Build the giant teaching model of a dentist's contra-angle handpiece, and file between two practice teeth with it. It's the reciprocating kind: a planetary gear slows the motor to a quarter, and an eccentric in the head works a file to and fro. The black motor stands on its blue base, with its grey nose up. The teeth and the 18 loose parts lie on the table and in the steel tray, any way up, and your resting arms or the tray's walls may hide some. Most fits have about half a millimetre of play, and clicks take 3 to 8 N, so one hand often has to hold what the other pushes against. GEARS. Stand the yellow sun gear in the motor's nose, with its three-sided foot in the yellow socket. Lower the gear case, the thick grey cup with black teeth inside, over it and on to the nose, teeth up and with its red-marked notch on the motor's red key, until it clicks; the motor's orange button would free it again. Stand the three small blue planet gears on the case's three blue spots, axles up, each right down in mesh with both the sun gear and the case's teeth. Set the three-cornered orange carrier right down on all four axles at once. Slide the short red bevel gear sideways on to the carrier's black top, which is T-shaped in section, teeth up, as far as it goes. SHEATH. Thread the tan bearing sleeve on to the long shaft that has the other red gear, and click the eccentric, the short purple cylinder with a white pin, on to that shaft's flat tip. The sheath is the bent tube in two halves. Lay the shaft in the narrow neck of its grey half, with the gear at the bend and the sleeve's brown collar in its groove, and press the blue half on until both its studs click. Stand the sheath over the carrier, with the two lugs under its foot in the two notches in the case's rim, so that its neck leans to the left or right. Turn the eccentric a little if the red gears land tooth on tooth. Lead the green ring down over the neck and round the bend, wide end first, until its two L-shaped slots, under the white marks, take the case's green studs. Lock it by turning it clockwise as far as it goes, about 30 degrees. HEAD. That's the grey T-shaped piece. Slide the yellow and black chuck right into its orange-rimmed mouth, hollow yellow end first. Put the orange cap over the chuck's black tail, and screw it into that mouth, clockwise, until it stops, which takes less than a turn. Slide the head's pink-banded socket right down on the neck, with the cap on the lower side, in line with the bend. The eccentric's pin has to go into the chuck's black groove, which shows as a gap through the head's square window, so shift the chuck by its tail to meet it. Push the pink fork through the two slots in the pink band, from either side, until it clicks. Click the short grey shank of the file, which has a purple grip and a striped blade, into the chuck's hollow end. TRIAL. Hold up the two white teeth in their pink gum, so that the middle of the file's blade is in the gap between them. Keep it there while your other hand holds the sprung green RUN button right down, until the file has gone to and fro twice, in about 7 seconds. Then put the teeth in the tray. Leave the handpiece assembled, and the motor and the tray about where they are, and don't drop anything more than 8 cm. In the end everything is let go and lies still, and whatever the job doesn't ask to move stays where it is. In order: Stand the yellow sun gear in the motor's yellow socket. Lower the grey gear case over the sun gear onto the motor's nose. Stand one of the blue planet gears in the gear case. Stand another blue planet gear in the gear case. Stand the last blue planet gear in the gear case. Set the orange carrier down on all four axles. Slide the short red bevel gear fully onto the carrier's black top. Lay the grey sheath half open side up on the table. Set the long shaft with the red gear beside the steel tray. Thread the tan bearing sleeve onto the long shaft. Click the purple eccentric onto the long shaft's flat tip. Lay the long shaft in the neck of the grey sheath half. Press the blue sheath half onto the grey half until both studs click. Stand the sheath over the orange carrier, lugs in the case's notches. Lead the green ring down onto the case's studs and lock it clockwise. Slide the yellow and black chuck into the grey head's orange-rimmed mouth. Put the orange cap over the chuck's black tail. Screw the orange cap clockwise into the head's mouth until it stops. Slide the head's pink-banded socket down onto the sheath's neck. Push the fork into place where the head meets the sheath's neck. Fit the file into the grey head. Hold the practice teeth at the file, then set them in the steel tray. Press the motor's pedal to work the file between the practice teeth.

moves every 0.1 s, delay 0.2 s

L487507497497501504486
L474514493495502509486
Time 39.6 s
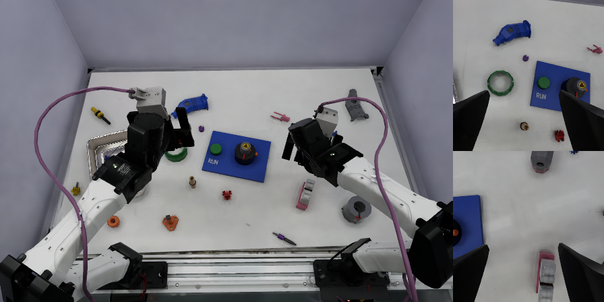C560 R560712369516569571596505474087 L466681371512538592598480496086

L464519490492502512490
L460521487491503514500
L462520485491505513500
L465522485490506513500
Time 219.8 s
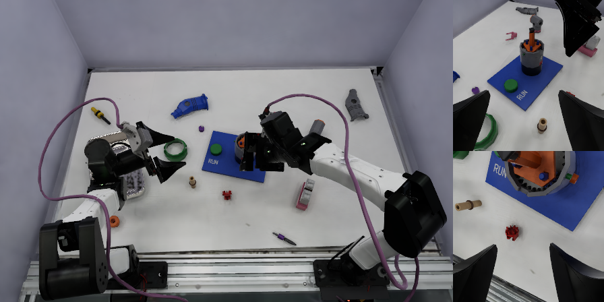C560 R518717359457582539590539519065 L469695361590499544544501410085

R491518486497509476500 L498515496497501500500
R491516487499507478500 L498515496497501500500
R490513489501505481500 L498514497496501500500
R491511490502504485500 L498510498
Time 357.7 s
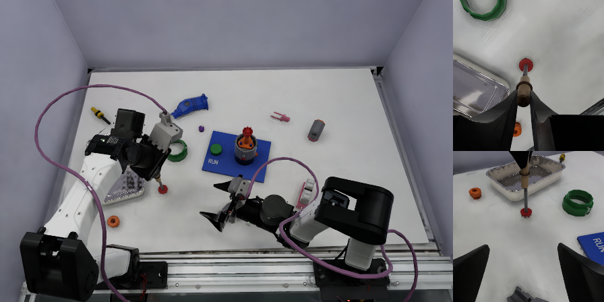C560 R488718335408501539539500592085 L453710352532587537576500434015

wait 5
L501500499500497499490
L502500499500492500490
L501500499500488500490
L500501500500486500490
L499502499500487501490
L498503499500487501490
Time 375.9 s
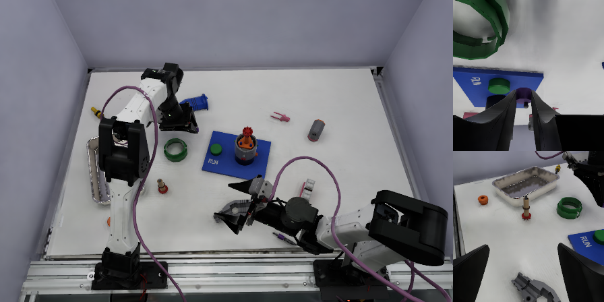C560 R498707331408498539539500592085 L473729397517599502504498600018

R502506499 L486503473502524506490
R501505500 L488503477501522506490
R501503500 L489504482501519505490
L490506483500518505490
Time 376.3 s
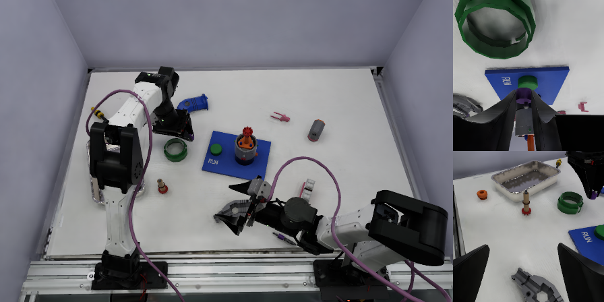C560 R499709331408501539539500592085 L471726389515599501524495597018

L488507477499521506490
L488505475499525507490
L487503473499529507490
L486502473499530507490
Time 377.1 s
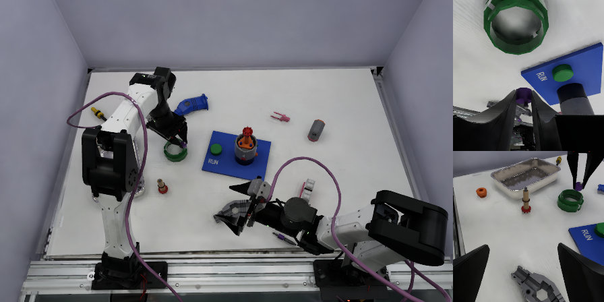C560 R499710331408502539539500592085 L466722381511599502562491578018

L491505472496534507490
L491504473496533507490
L490504474496533507490
L490504474496533507490
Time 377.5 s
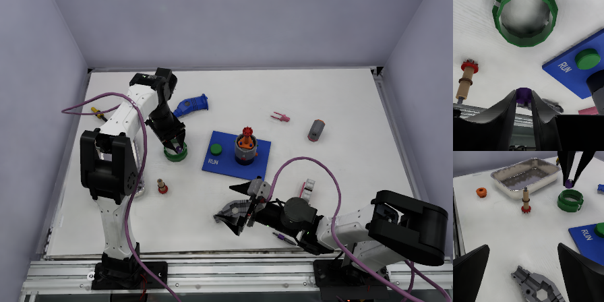C560 R499710331408502539539500592085 L464720376507600501582493557018

L490504476496534507490
L490504476496534507490
L491504477495534507490
L491504477495533507490
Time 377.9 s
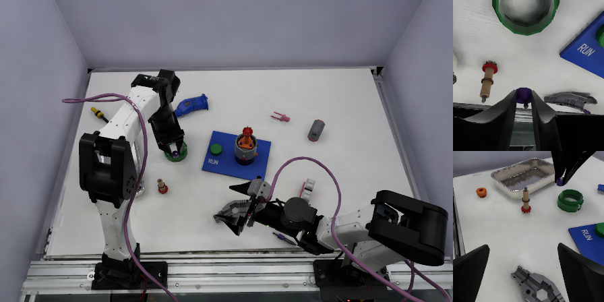C560 R499710331408502539539500592085 L462718371504600500595496531018

L491504478495533507490
L490505478495533507490
L490504479495533507490
L490504480495533507490
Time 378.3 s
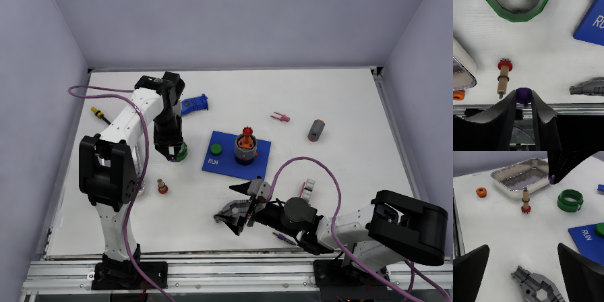C560 R499710331408502539539499592085 L461717367501600499600499502018

L490504481494533507490
L490504481494533507490
L490504481494533507490
L491504481494533507490
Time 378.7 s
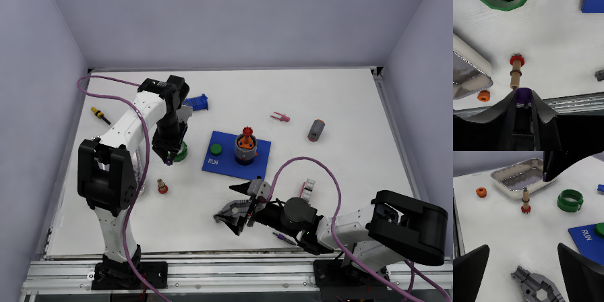C560 R499710331408502539539499592085 L459716363498600498596502474018

L491503482494533507490
L491504483494533507490
L490504483493533507490
L490504483493533507490
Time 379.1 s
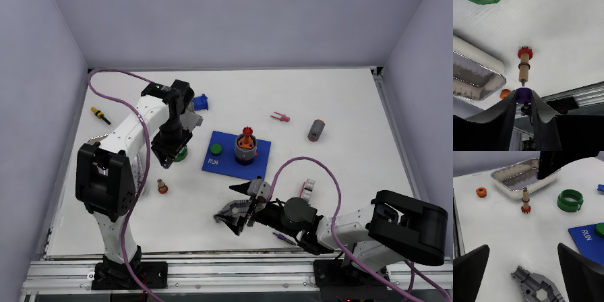C560 R499710331408502539539499592085 L458715360495600498585504447018

L491504484493532507490
L491504484493532507490
L492504485493530507490
L491505486493528507490
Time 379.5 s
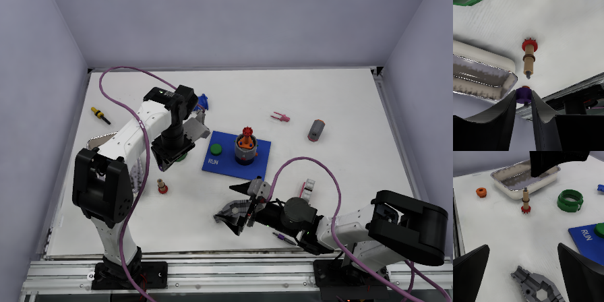C560 R499710331408502539539499592085 L457714357492600498566504425018

L492505488493525507490
L492506488493522506490
L493506489493519506490
L493507489494516506490
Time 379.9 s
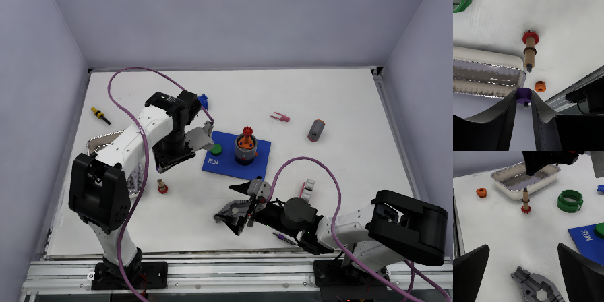C560 R499710331408501539539499592085 L456713355489599499547504412018

L494510490494513506490
L495513491494511506490
L495516492495508505490
L496518494496506505490
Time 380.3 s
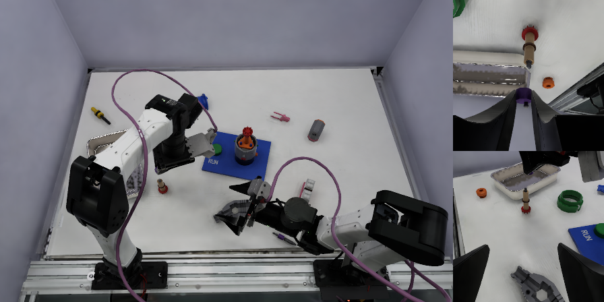C560 R499710331408501539539499592085 L455713353488599498535503406018

L497519496497504504490
L498518498498503503490
L499518499498503503490
L499518498498503503490
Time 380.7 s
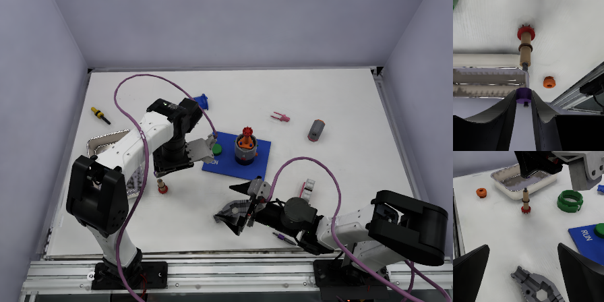C560 R499710331408501539539499592085 L454715352486599497532501405018

L498516498498502503490
L498514498497502504490
L498511498497502504490
L498510497497502504490
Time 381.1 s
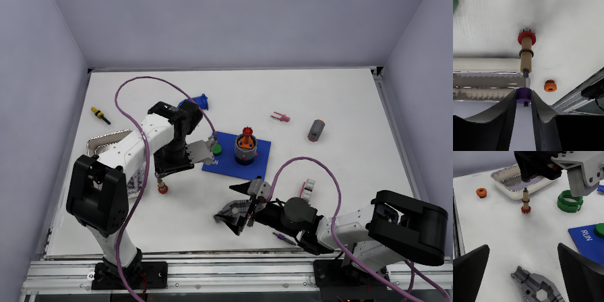C560 R499710331408501539539499592085 L454718352487599497531502405018

L498510497497502504490
L498511497497502504490
L498510497497502503490
L499509497497502503490
L499507499498501502490
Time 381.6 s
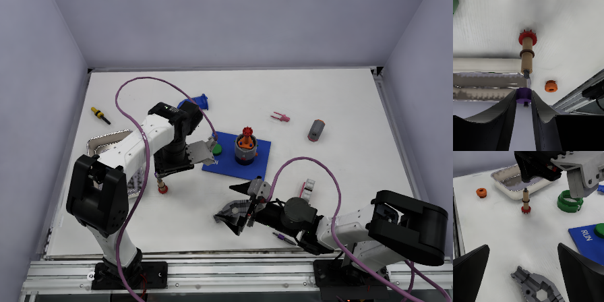C560 R499710331408501539539499592085 L454718352485599497531502405018

L500504499
hold
hold
hold
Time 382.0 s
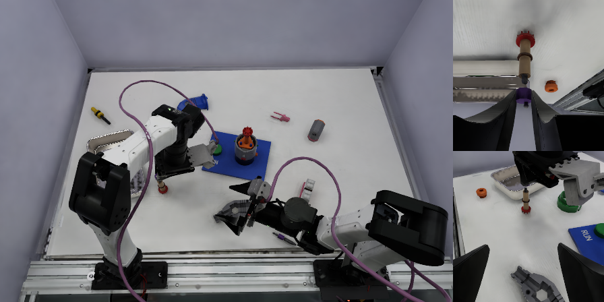C560 R499710331408501539539499592085 L454720352483598495530501405018

hold
L500501500
L500502500
L500504500500499500490
L500505500499498500490
L501504500
L501503500
hold
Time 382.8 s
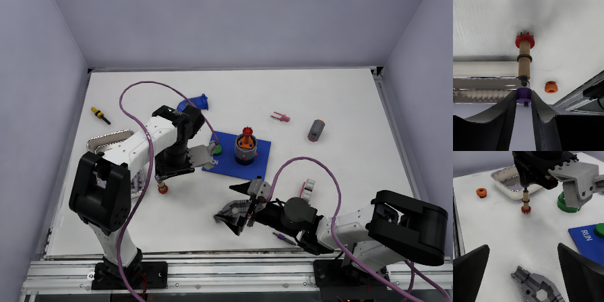C560 R499710331408501539539499592085 L454721352483598495530500404018

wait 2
L500502500
L500503500
L500504500
L500505499
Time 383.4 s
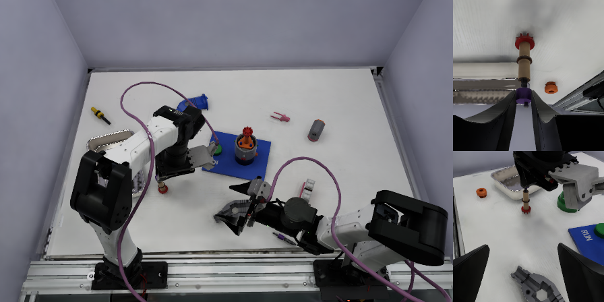C560 R499710331408501539539499592085 L454722352483598495530500404018

L499506499
L499506499
L500504500
L500502500
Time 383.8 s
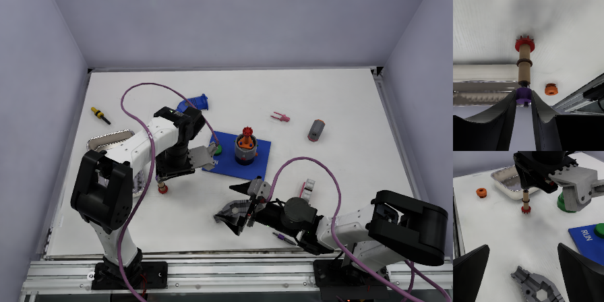C560 R499710331408501539539499592085 L454723352483598495530500405018

hold
hold
hold
L499503500
L499505500
